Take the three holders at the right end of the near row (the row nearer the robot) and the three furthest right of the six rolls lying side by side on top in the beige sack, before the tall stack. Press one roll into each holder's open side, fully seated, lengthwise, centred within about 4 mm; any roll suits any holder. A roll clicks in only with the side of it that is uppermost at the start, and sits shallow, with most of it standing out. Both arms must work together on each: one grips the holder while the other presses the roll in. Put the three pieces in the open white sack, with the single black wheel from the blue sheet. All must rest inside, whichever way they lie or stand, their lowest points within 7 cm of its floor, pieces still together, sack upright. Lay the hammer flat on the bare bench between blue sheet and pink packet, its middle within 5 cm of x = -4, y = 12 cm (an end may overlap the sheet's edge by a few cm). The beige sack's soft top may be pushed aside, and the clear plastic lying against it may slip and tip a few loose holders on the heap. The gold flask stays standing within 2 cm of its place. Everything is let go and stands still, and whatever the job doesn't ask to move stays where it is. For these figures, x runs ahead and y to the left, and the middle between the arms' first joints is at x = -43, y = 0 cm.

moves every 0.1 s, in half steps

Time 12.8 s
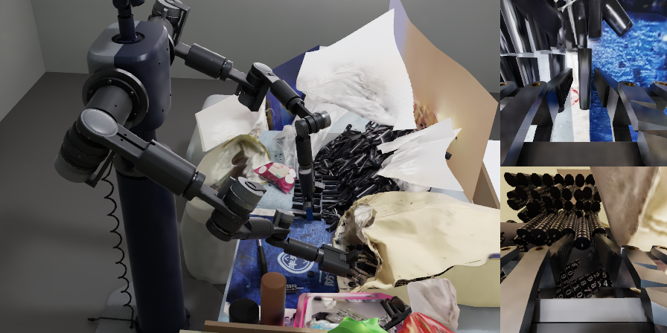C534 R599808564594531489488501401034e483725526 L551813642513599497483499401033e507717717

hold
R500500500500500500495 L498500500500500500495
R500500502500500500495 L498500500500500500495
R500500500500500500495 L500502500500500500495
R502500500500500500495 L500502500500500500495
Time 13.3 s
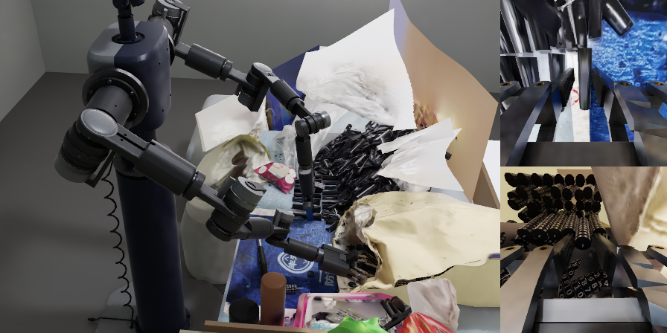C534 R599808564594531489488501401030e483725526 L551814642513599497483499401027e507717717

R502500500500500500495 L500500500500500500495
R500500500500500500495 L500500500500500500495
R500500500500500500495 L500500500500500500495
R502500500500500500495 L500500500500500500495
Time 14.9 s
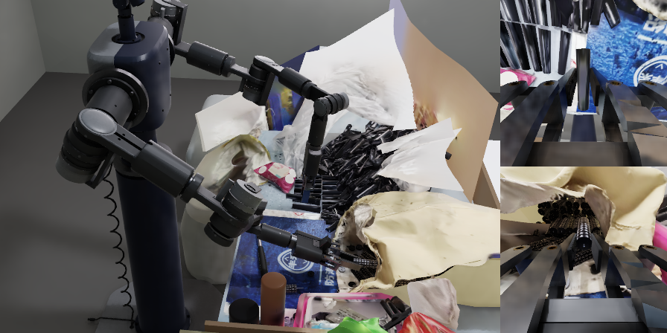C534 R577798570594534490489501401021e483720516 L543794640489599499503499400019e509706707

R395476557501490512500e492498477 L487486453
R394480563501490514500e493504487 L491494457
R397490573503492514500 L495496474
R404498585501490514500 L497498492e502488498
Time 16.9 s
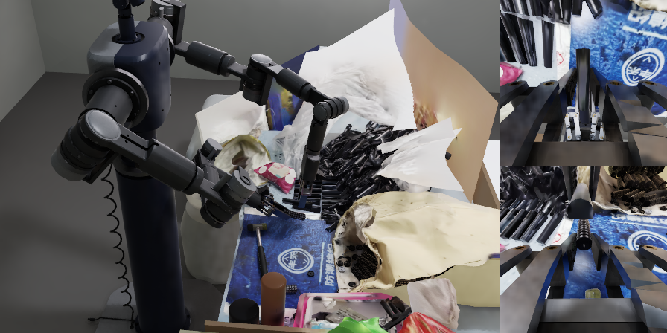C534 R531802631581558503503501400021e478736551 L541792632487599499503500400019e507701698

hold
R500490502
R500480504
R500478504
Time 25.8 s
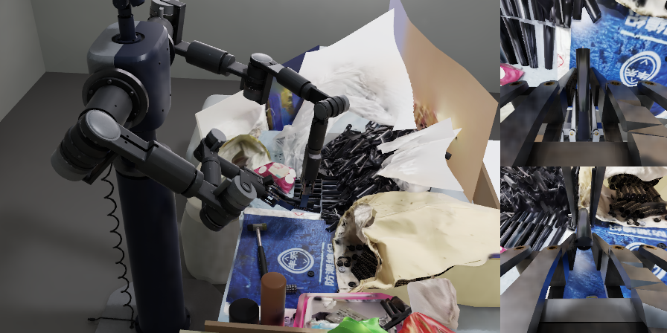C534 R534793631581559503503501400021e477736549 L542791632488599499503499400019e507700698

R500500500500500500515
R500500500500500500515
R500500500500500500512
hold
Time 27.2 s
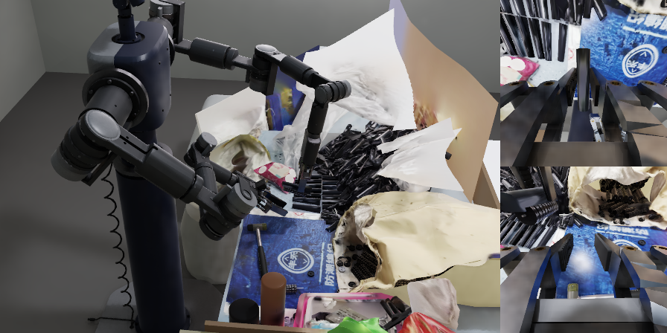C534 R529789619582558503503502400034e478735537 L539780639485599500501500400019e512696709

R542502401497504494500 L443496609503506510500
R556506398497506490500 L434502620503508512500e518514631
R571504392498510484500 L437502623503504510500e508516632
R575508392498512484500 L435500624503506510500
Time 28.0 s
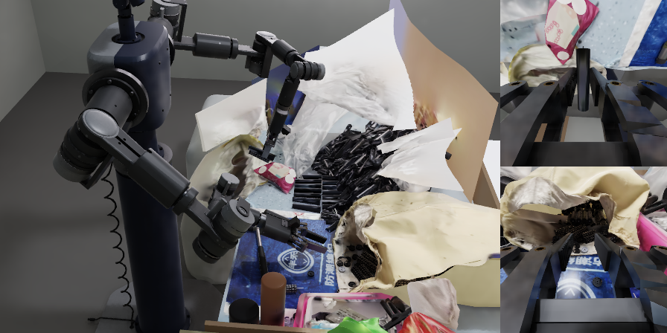C534 R558792578591540493492502400034e476727510 L510779688471596506491504400019e511704758

R588508416499506488500 L430506616503504510500
R589506428497504488500 L424520603503504508500
R588508438497502490500 L421536591503502506500
R568512455499502494500 L413556576
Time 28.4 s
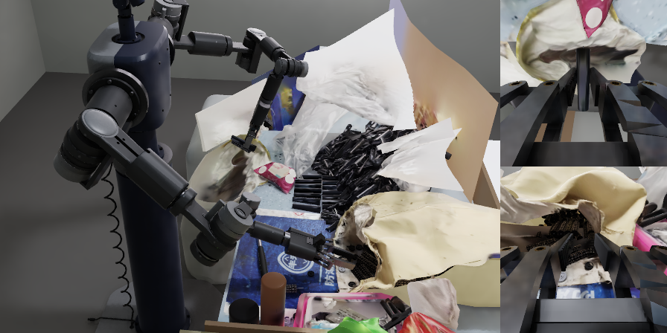C534 R576794565594533491490501401034e475725506 L494784709467594509488505401019e502709777

R545518469 L408572562
R527526485 L415584549e435560551
R514532495 L428592540e436562539
R504520500 L444600526500500500500
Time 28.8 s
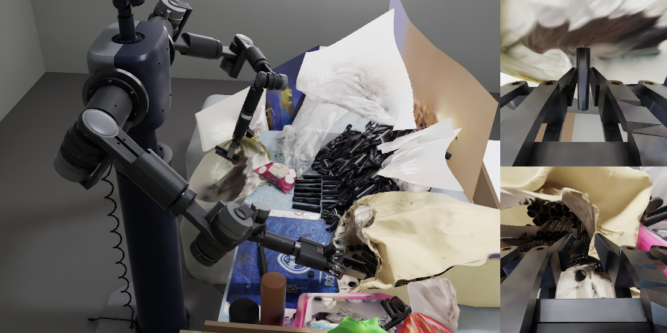C534 R582798561594532490489501401034e475726506 L479802718468594509489505401019e490720788

R498506500 L458602521
L465604516500500498500
L471608513e454548507
L477590512500500498500e460542504
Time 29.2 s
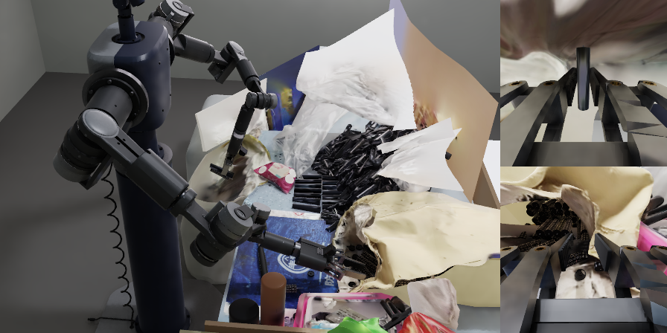C534 R582799561594532490489501401034e475727507 L474824721470595508489505401019e481729790

L477574507
L485560508500500498500
L491550507500500496500
L490544505
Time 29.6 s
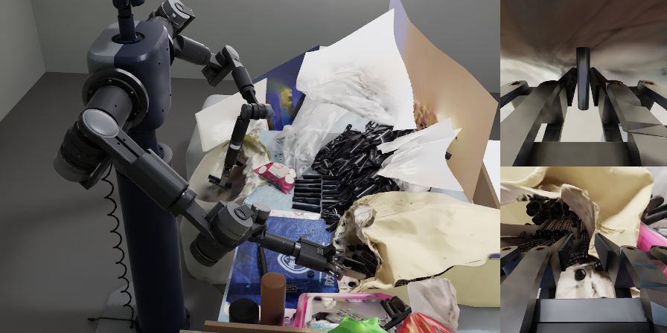C534 R582799561594532490489501401034e475727507 L472835721473596507489504401019e477733790

L492538505500500498500
L494522505e484514502
L496506502e488510501
hold
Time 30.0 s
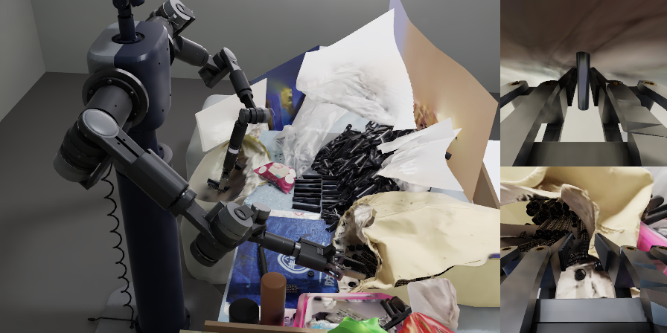C534 R582799561594532490489501401034e475727507 L471841722474596507489504401019e475735790

hold
hold
L498500498500500500514
L500500500500500500514
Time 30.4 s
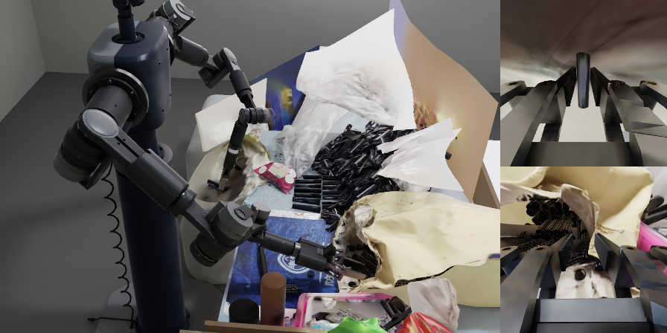C534 R581799561594532490489501401034e475727507 L471841722474596507489504401026e475735790

L500500500500500500510
hold
hold
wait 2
L502474498500500502500
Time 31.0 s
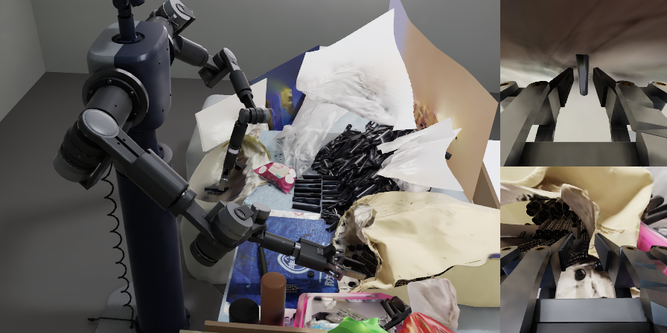C534 R581799561594532490489501401034e475727507 L470840722473596507489504401031e475735790

L506450495500500504500
L519422492500500504500
L529400487500500504500
L542386479500500504500
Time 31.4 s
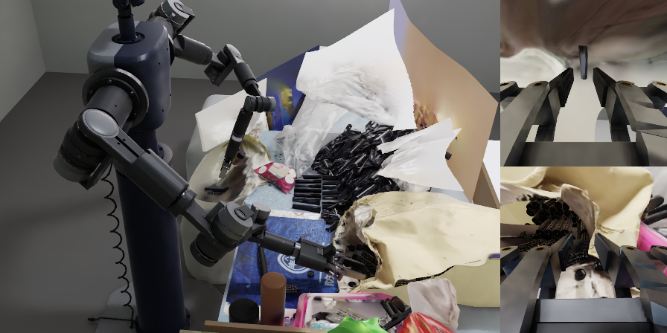C534 R581799561594532490489501401034e475727507 L473822721468594508489505401031e480731789

L552378474
L569386465e551474466
L582398453497500494500e553478454
L588410440497500490500
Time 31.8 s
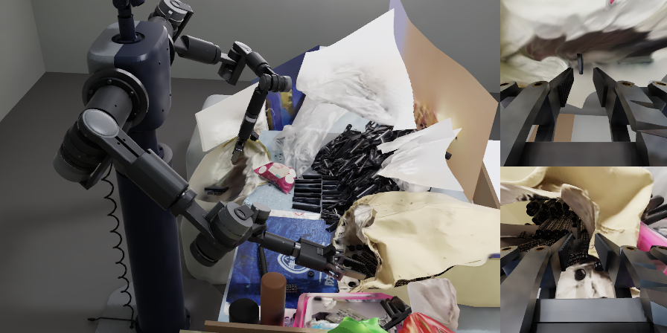C534 R581799561594532490489501401034e475727507 L487799713469595508489505401031e491724782

L598418433497500488500
L601436427495504486500
L602452423494504483500
L596474419494506481500
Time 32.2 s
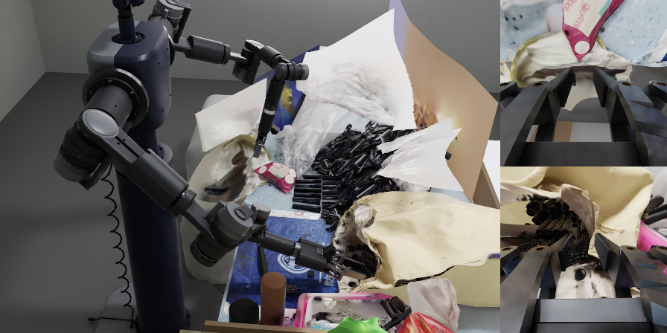C534 R581799561594532490489501401034e475727507 L508788698479598505488503401031e502717769

L594490418494508481500
L591506414494508479500
L589518410494508479500
L587522410494510479500
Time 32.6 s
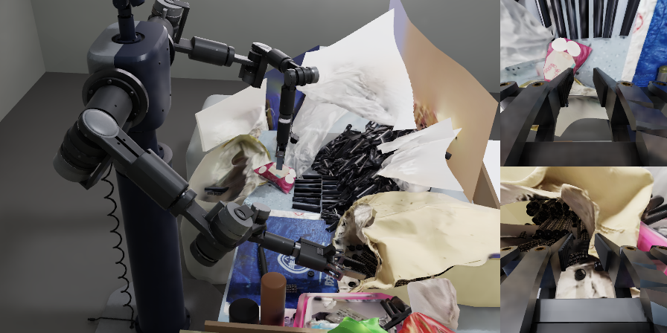C534 R581799561594532490489501401034e475727507 L528790680495600501482500402031e508714755

L589522410494510479500
L585522413494510479500
L581524413494510479500
L556534426497506486500
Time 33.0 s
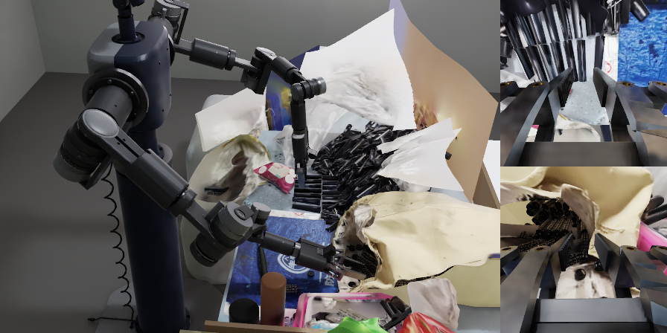C534 R581799561594532490489501401034e475727507 L545795664510599496476499403031e511713743

L535542436497502494500
L517540454
L507534467
L502518482
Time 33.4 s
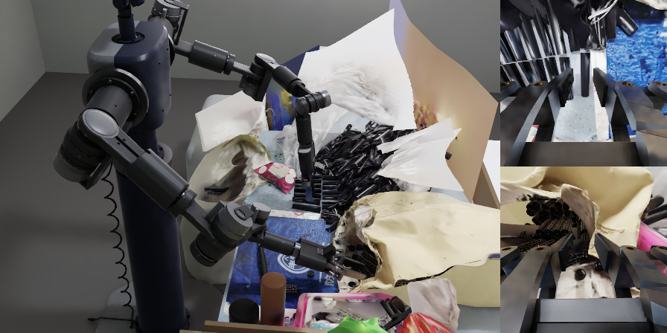C534 R581799561594532490489501401034e475727507 L551802653513599495475498403031e510715732

L497504494
hold
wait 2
L498520500
L494538501
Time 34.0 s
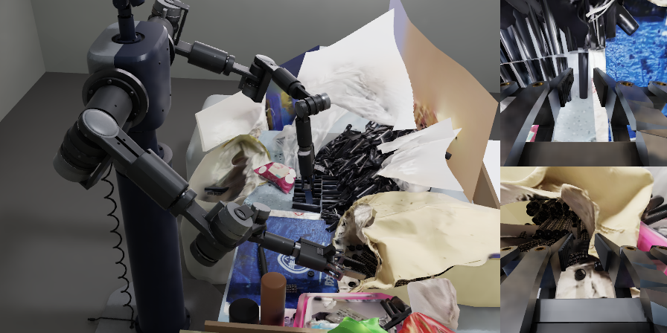C534 R581799561594532490489501401034e475727507 L551804653513599495475498403031e510716731

L492538503
L494532501
L496518500
L498506502
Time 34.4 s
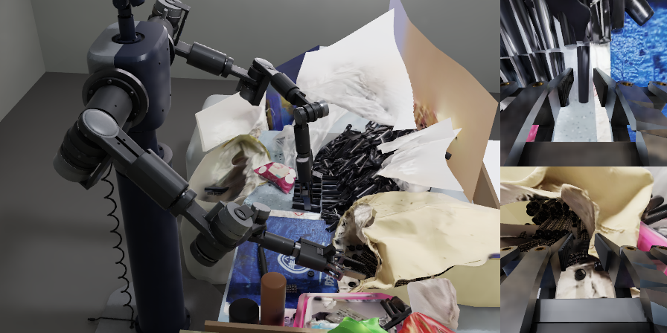C534 R581799561594532490489501401034e475727507 L550810653513599495475498403031e508719731

L500500500
hold
R520506496 L500502500
R541512492 L502506500
R557514486 L502512500
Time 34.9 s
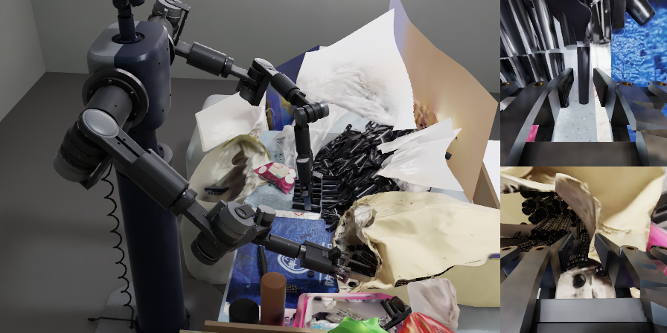C534 R587801560594533490489501401034e476727509 L550811653513599495475498403031e508719731

R565516485 L500516500
R555514486 L498514500
R543512491 L498514500
R534510496 L500508500
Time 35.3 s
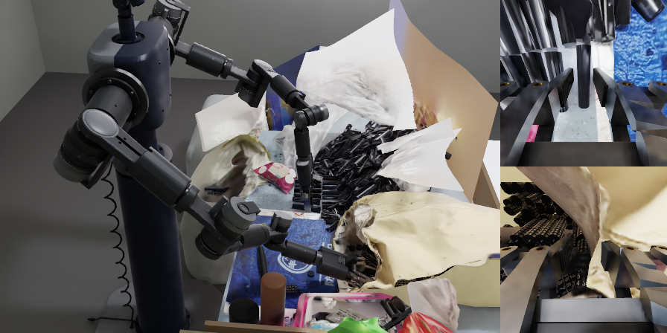C534 R598804557594532490489501401034e478728514 L550814653513599495475498403031e508720730

R528510497
R524510499
R522508498
R518506498
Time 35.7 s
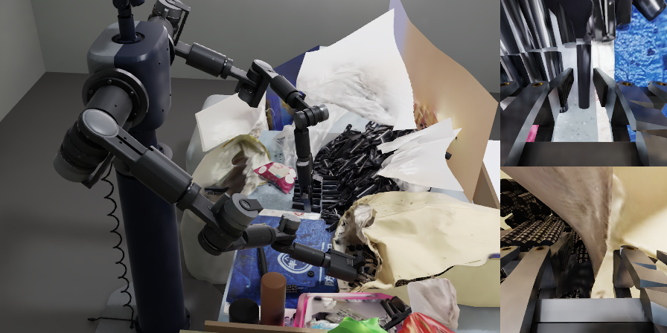C534 R603806557594532490489501401034e479728518 L550814653513599495475499403031e508720730

R514504499
R506502501
hold
hold
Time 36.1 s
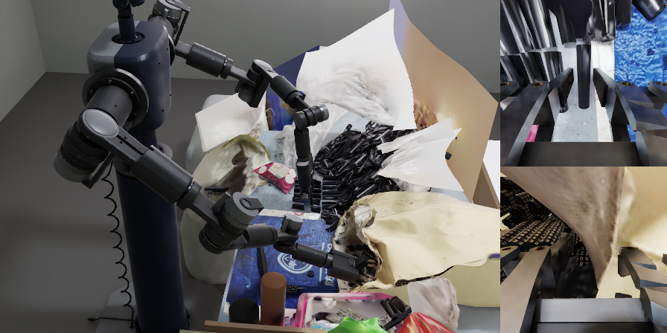C534 R604806557594532490489501401034e479729519 L550814653513599495475499403031e508720730

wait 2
R500500500500500498495 L500500500500500500495
R500500500500500498495 L498502500500500500495
R500502500500500500495 L500500500500500500495
R502500498500500500495 L500500500500500500495
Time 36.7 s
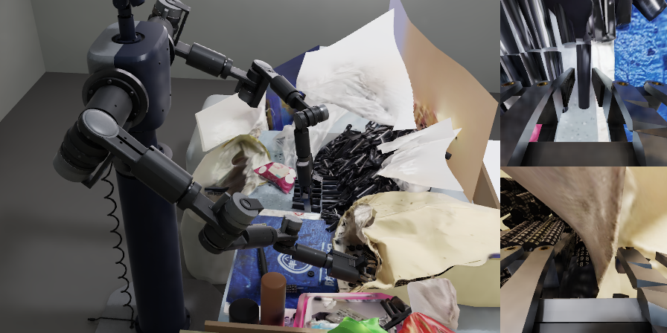C534 R604806557594531490489501401029e479729520 L550814653513599495475499403026e508720730

R502498500500500500495 L500500500500500500495
R502498500500500500495 L500502500500500500495
R502500500500500500495 L500502500500500500495
R500500500500500500495 L500500500500500500495
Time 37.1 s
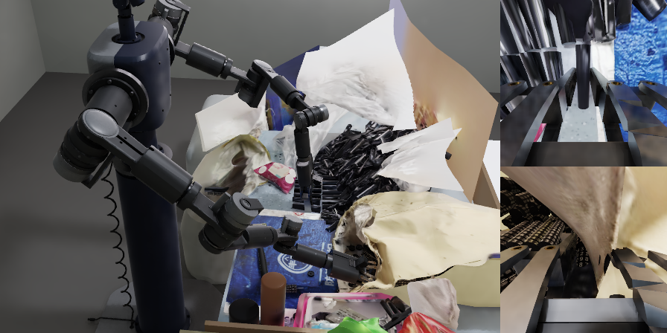C534 R605806557594531490489501401023e479729520 L550814653513599495475498403020e508720730

R500500500500500500495 L500500500500500500495
R500500500500500500495 L500500500500500500495
R500500500500500500495 L500500500500500500495
R500484500500500500495 L500478498500500500506
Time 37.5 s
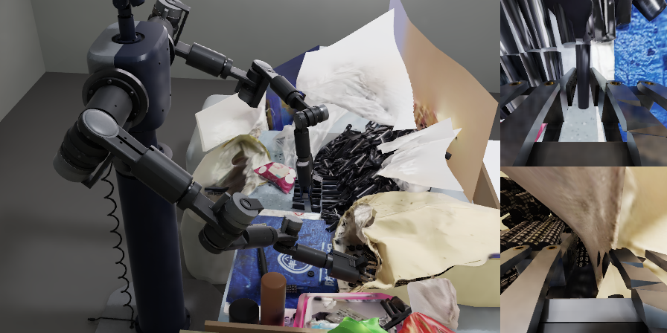C534 R604806557594532490489501401021e479729519 L550814653513599495475499403019e508720730

R500468500500500500506 L500456496
R490466499 L494442485501490508500
R476470501 L489436473502480516500
R444478506 L483428454503470526500
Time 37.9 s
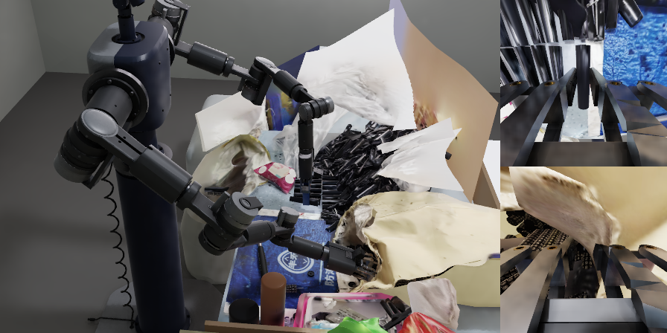C534 R600799559595531490489502401021e479726514 L547803650503600498485499401019e509714723

R418482509 L476422440504462534500
R408488522500498502500 L480440430502474522500
R405490536501496506500 L484464429501486510500
R397488555501494508500 L486482441501494506500
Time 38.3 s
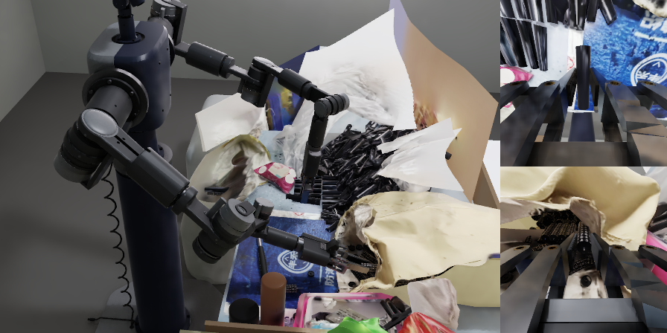C534 R581795564594533491490501400021e476725507 L543793638488599499503500400019e508706705

R391486570501492510500e485514488 L489494451
R391490576501492512500e488520501 L493496473
R392494582503492512500 L497498490
R401500591501492514500
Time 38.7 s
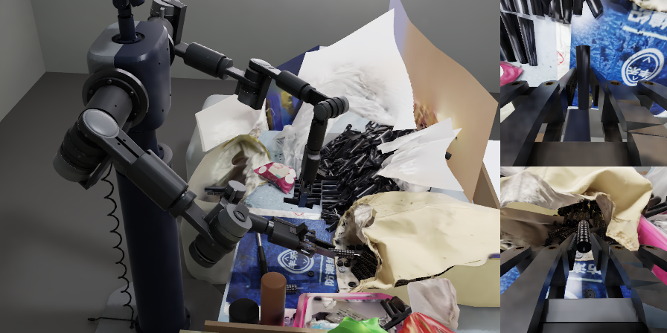C534 R559794578591541495495500400021e475728508 L541792632487599499503500400019e506704698

R404506599501492514500 Le507490507
R412514604503492514500 Le507488509
R417524609504492516500 L505498506
R419526613502492516500
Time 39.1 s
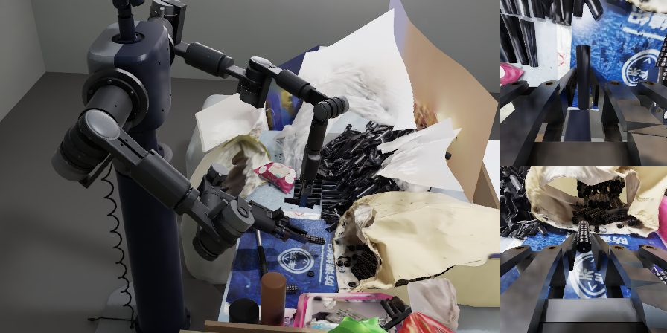C534 R540798599586551500500500400021e475735521 L541792632487599500503500400019e506703698

R422526615501492514500
R445518608501494510500
R465512602501496508500e498516591
R484500592
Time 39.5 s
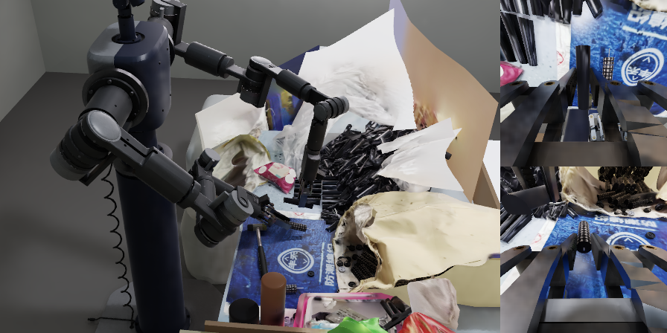C534 R531801620582557503503500400021e475740539 L541792632487599499503500400019e506702698

R497492585
R502484558
R506476534 Le507490507
R504482516e495506509 Le507490507
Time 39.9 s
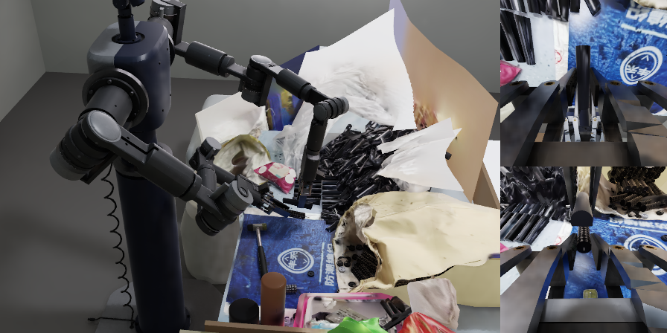C534 R531799631582557503504500400021e474740549 L540792631487599499503499400019e507702698

R503494506e492510501 L507500505
L500500498
hold
hold
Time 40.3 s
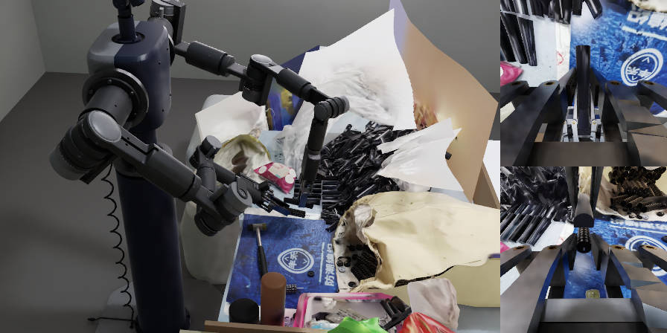C534 R531798631582558503504501400021e474741549 L541792632487599499503500400019e507701698

hold
hold
hold
R502492500
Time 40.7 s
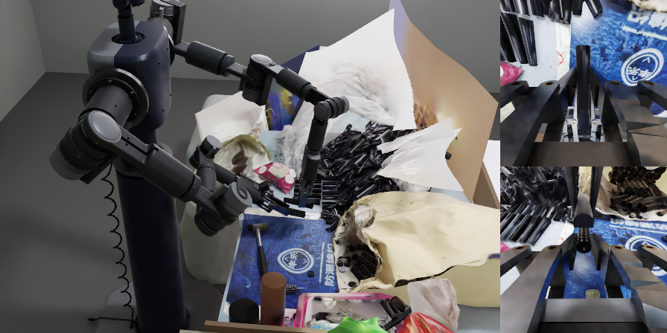C534 R531798631582558503504501400021e474741549 L541792632487599499503500400019e507701698

R506486501
R506490501
R502496502
hold
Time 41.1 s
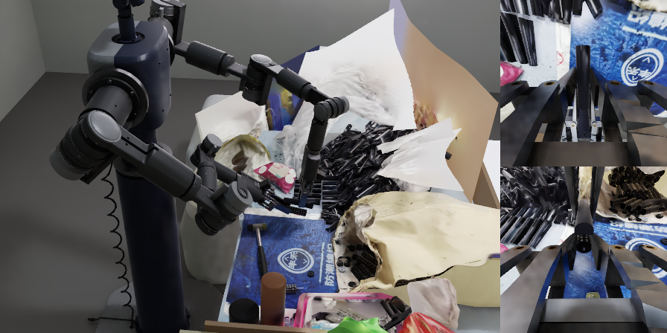C534 R532797631582557503503501400021e474740549 L541792632487599499503500400019e507701698

hold
R506492499
R510486501
R510484501
R506484499
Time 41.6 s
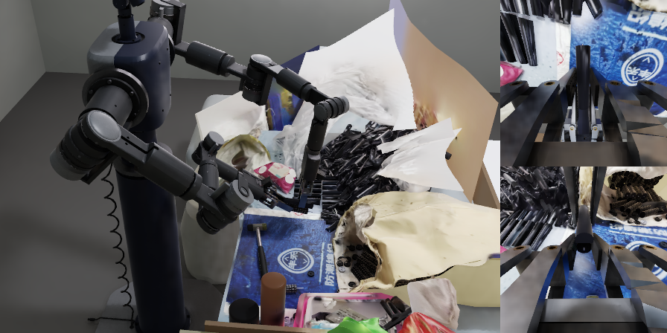C534 R533794632582557503503501400021e475739549 L541792632487599499503500400019e507701698

R504490500
R502496502e494508499
Re492508499
hold
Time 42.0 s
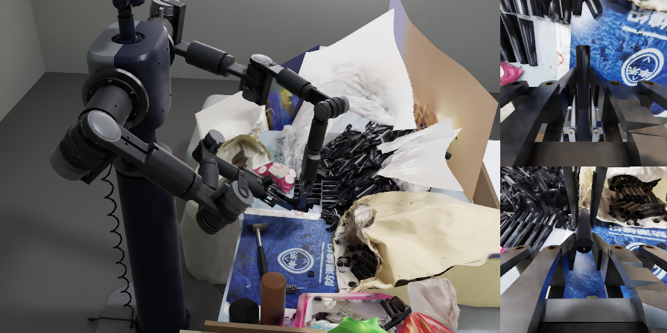C534 R533793632582558503503500400021e475739549 L541792632487599499503500400019e507701698

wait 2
R500496500
R502490500
R506488499
R506488499
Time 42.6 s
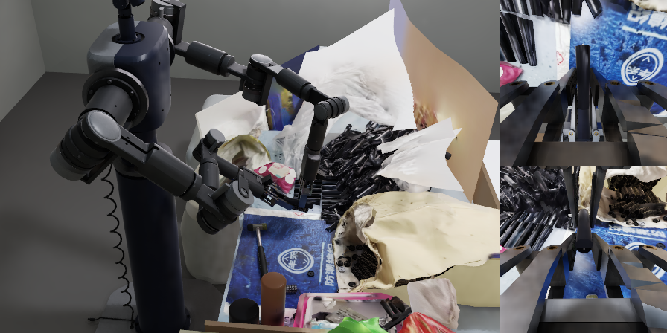C534 R533792631581558503503500400021e475739549 L541792632487599499503500400019e507701698

R508488499
R508490501
R506494499e496506498
R502496500e494508499
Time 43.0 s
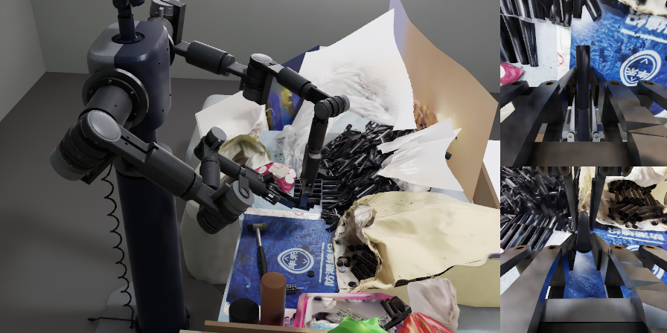C534 R534791631581558503503500400021e475739549 L541791632487599499504499400019e507700698

hold
hold
hold
R502500500500500500515
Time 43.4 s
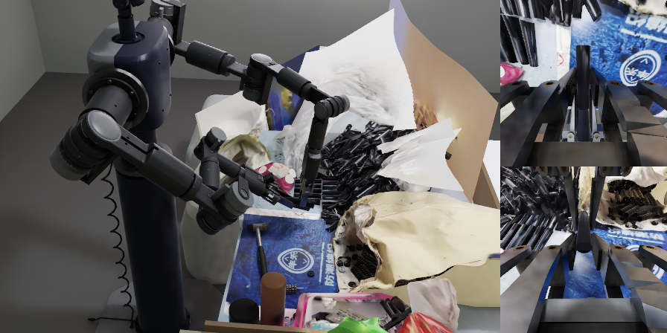C534 R534791631581558503503500400022e475739549 L541791632487599499503499400019e507700698

R502500500500500500515
R500500500500500500512
hold
hold
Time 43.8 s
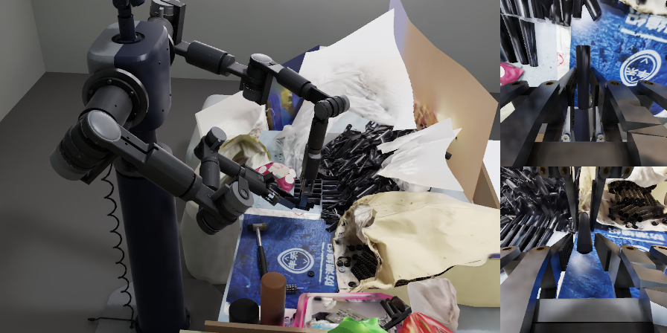C534 R534790632581558503503501400033e475739549 L541791632487599499503499400019e507700698

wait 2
R478494500 L506478501
R456488499 L512458501
R462488484 L512450503
R474492467 L511448507
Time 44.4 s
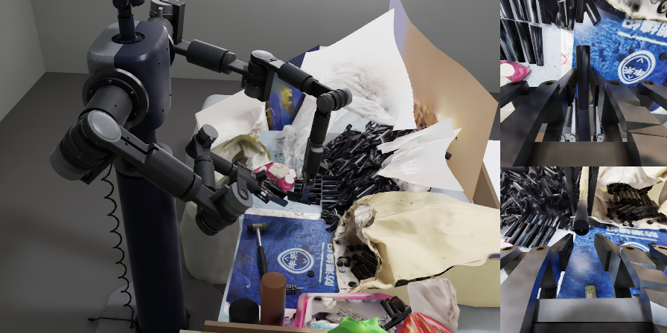C534 R528787630582558504504501400033e475740546 L543784633487599500503500400019e508697700

R499496432 L489464533500502502500
R520500403 L470478557500504504500
R543504389499506494500 L447490590501506508500
R556506387499508490500 L429496610503506510500
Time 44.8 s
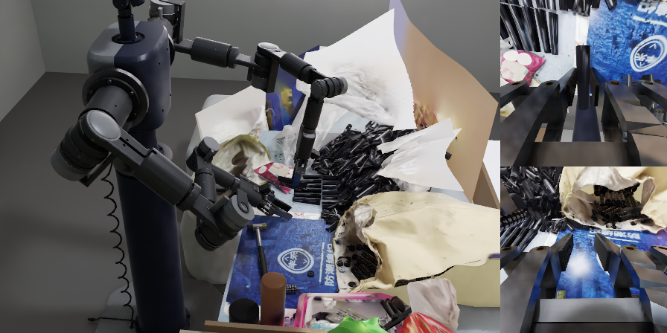C534 R533788611583556503502502400033e475737530 L534779646483599501499501400019e513697717

R566512386499510486500 L424500619503508512500e516518631
R578514381498512482500e502468421 L426502620503506512500e505518626
R580516383496512484500e501466430 L427502624503506512500
R584512384496512482500 L422500623503506512500
